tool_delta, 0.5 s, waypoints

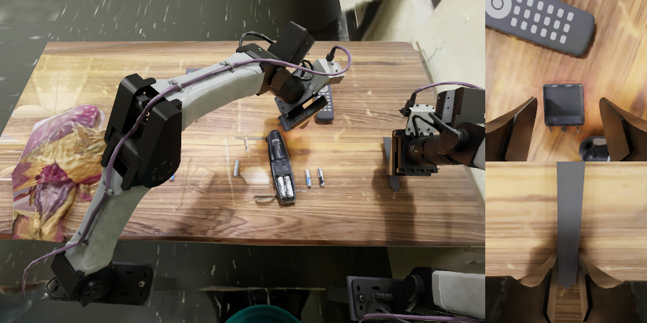R 354 577 256, 0 91 41, 100 2 -3, 21. L 134 554 411, 62 76 19, 29 0 -96, 71. Camera 594, -2 90 44, 100 2 0

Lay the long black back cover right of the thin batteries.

R480501500500492499479 L506491502504503499501
